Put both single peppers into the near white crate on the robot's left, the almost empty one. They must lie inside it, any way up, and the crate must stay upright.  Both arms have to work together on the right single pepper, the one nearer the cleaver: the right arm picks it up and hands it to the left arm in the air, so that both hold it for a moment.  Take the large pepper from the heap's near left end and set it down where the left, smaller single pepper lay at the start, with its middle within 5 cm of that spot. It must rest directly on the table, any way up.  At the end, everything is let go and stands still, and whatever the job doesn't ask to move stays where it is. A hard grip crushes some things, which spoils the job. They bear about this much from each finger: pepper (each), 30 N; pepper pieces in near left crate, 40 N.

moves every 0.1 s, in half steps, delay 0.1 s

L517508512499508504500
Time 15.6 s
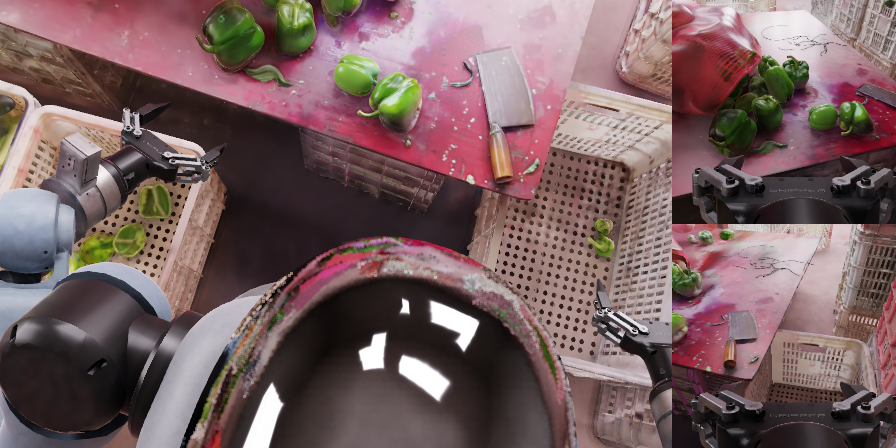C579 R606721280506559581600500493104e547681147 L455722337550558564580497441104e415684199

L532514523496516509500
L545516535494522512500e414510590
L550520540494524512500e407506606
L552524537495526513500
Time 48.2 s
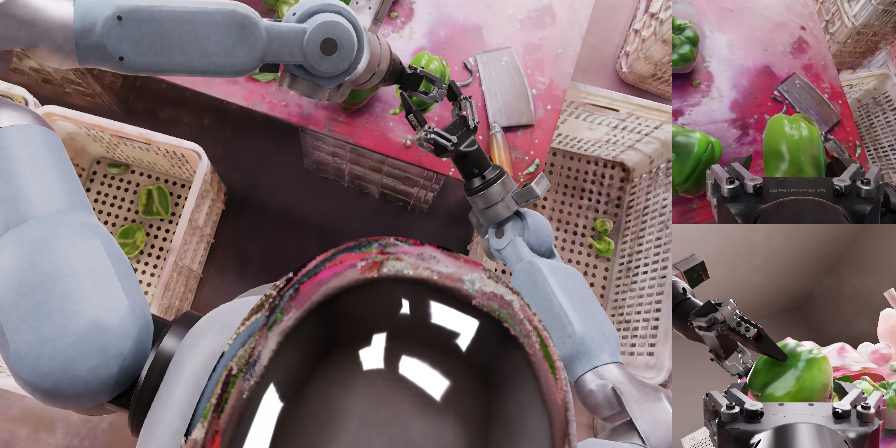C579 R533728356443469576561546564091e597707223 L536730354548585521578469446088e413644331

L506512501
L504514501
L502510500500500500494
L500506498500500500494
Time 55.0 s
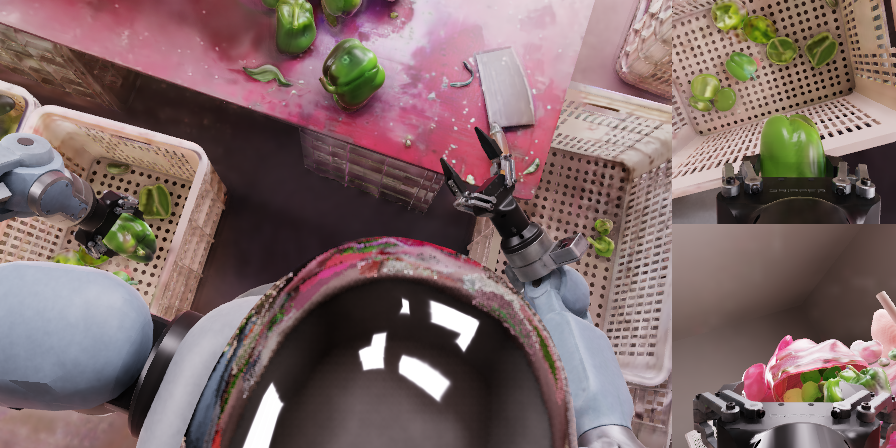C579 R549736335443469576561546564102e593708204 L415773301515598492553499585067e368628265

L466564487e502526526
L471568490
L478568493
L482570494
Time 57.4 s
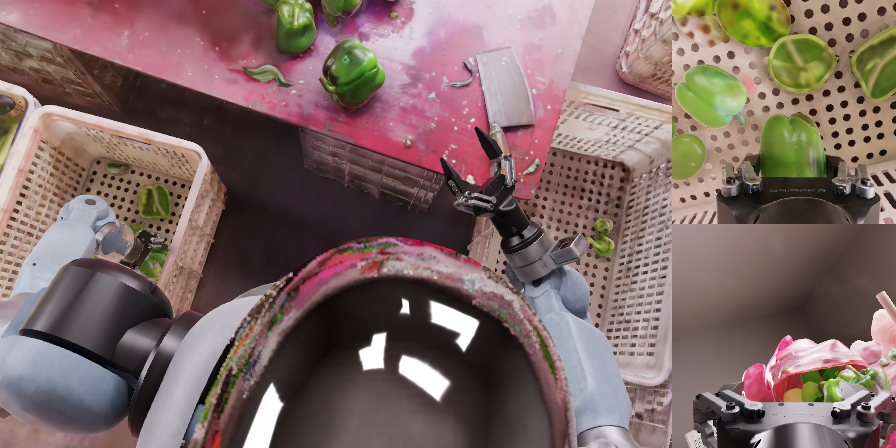C579 R549736335443469576561546564102e591708203 L408845298515598491553500585067e402701249

L500514502
L502512501
L505512497
L505514495e520514499
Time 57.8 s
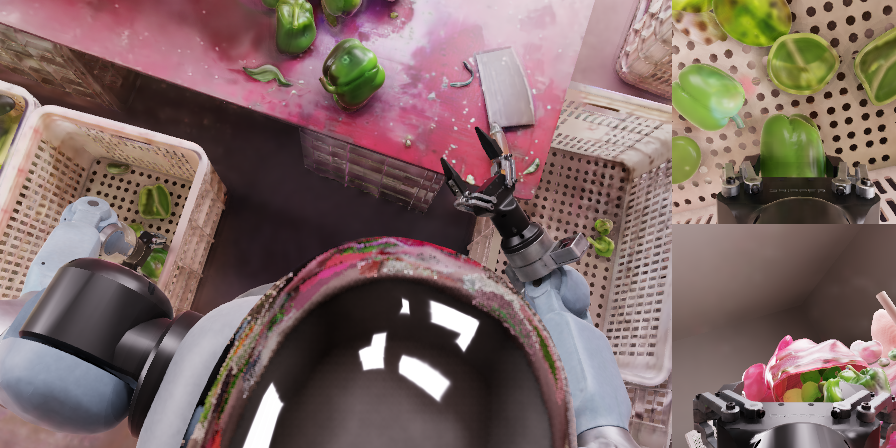C579 R549736335443469576561546564102e591708203 L408848299515598491552500586067e405703250

L503514495e522514499
L506508499
L502502501500500500522
L504502501502500500522
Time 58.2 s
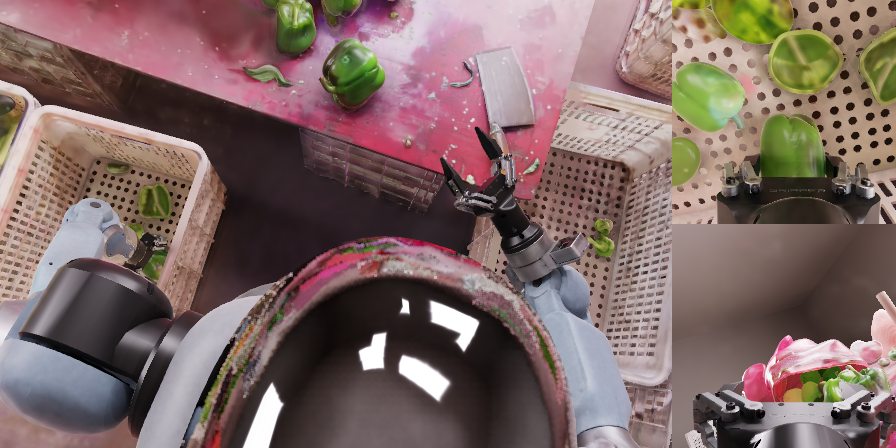C579 R549736335443469576561546564102e591708203 L408850298515598490552500585071e408705251

L506502499500500500517
L503502495498500500505
L503502495
hold
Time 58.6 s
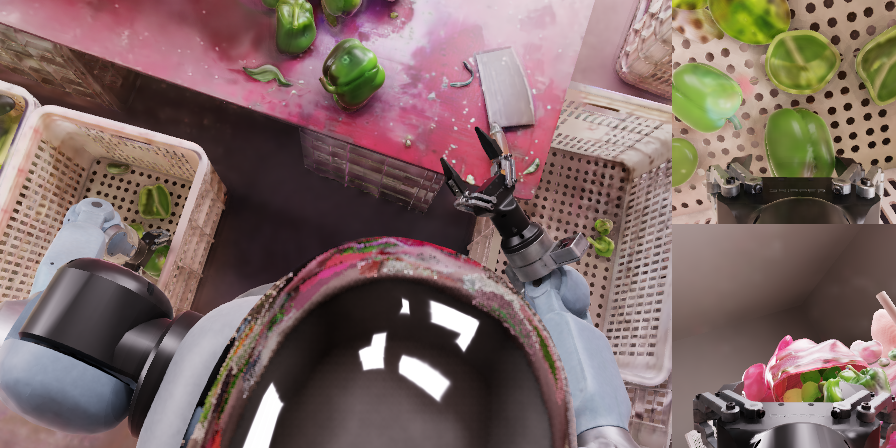C579 R549736335443469576561546564102e591708203 L409850299515598491552500585088e408705251

hold
hold
hold
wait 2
L500472498
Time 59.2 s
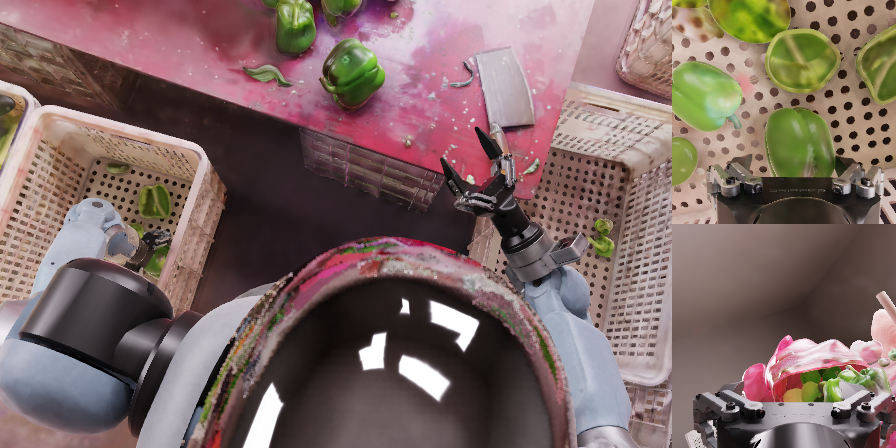C579 R549736335443469576561546564102e591708203 L409850299515598491552500585088e407704250

L500444498
L496412507
L496394511
L499388513
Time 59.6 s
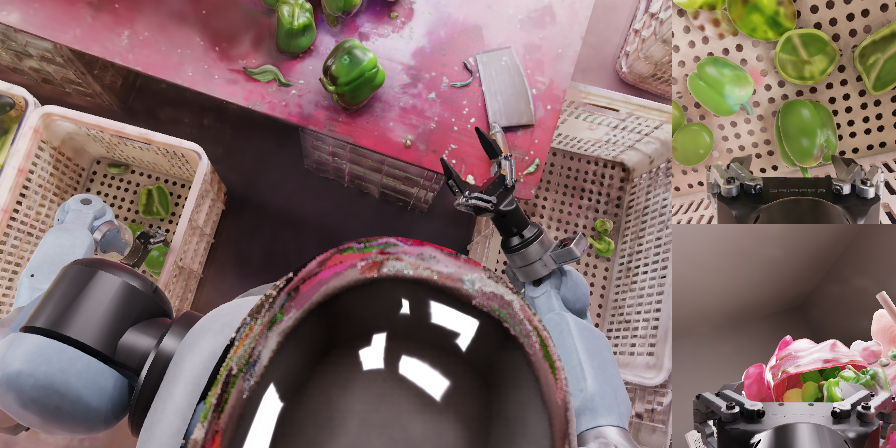C579 R549736335443469576561546564102e591708203 L409835297515598489552502586088e401698241

L501388512
L500386510e441430466
L500386510e439424475
L499388506
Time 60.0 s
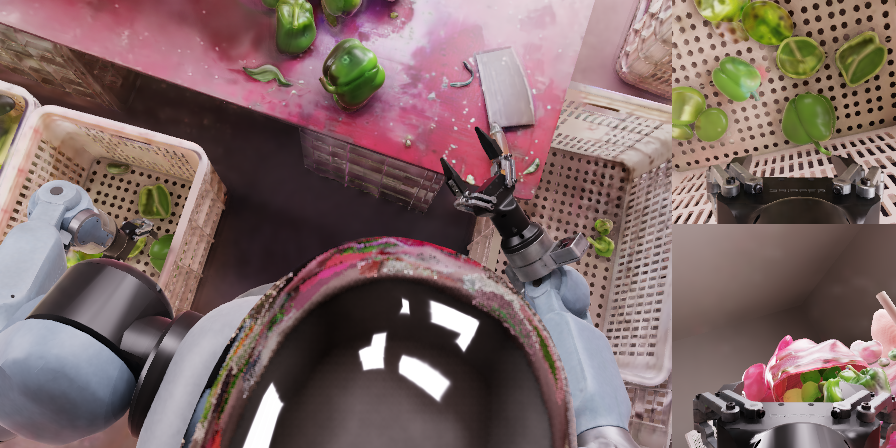C579 R549736335443469576561546564102e591708203 L409815297515598490551501586088e393688233

L503388505
L500388508
L500388508e458424485
L500406508e461428492
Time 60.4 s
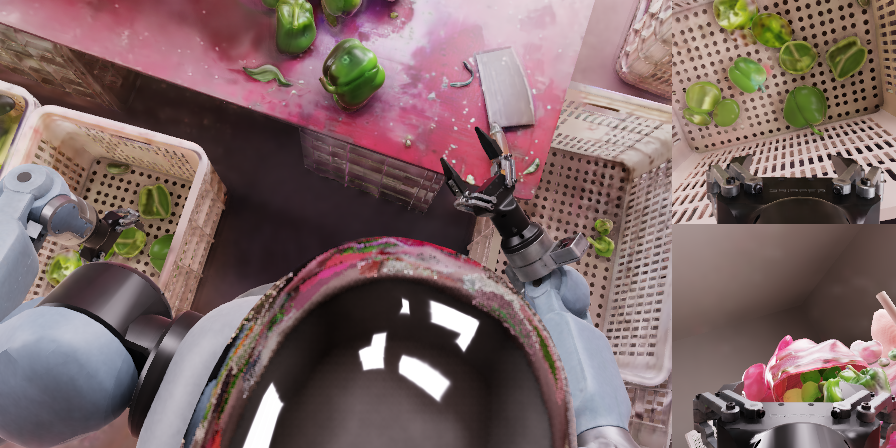C579 R549736335443469576561546564102e591708203 L409790298515598490551501586088e385675228

L499424504
L500460502
L501486504
hold
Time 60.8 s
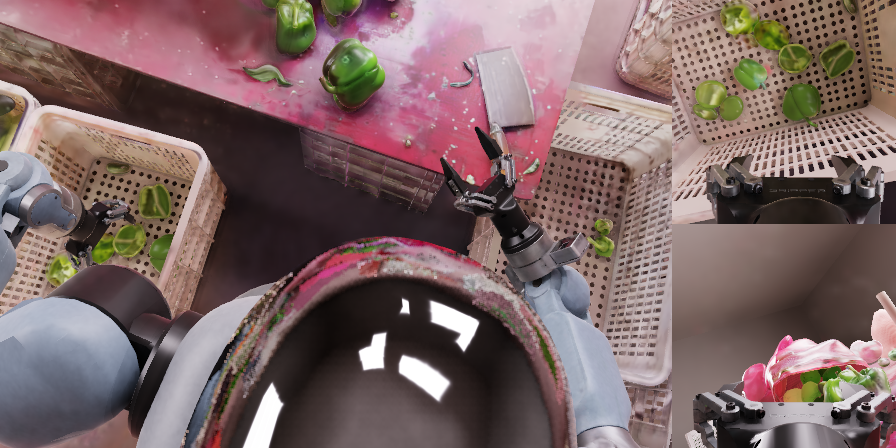C579 R549736335443469576561546564102e591708203 L409781298515598490552501585088e381668227

L501498504
L501498504
L501498504
L501498504
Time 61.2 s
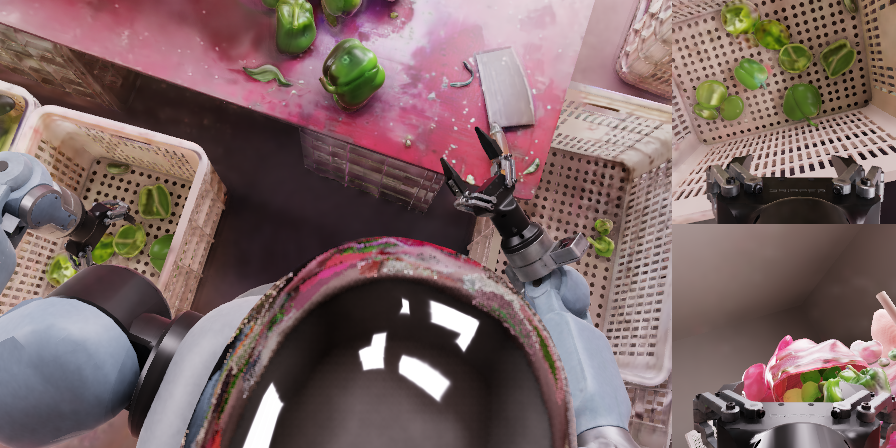C579 R549736335443469576561546564102e591708203 L409781298515598490552501585088e381668227

hold
hold
hold
hold
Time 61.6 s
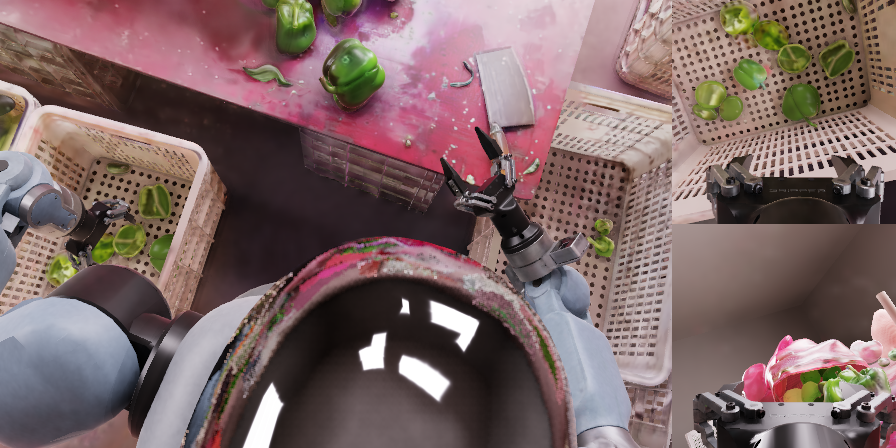C579 R549736335443469576561546564102e591708203 L409781298515598490552501585088e381667227

hold
hold
hold
hold
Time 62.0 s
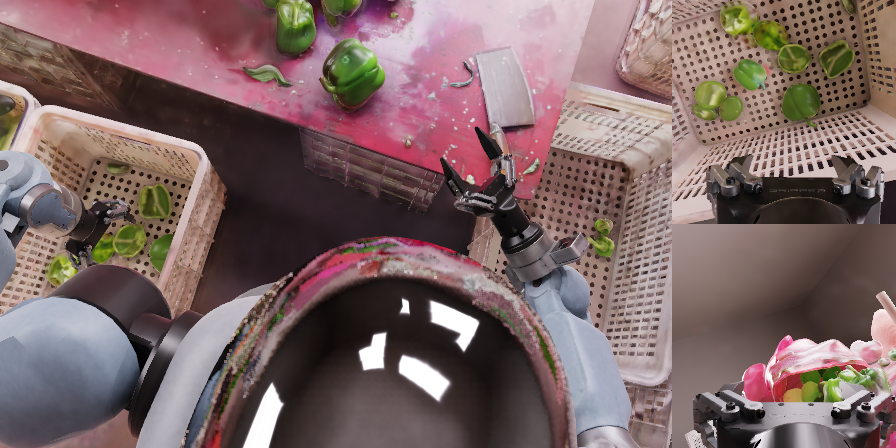C579 R549736335443469576561546564102e591708203 L409781298515598490552500585088e381667227

done
